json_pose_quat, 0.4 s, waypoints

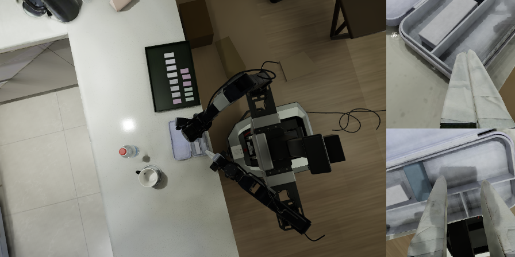R 362 -199 56, 23 -6 -97, -33 -94 -2, 27. L 315 -57 21, 56 -72 -41, -79 -62 0, 0. Camera 389 -92 1234, -2 -9 -100, -97 23 0
{"right": {"position": [0.362, -0.199, 0.056], "rotation": [0.010, 0.979, -0.168, 0.117], "gripper": 0.027}, "left": {"position": [0.315, -0.057, 0.021], "rotation": [0.237, 0.754, -0.368, 0.490], "gripper": 0.000}}

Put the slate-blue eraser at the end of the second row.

{"right": {"position": [0.366, -0.149, 0.038], "rotation": [0.006, 0.990, -0.055, 0.129], "gripper": 0.026}, "left": {"position": [0.312, -0.054, 0.013], "rotation": [0.235, 0.759, -0.375, 0.478]}}
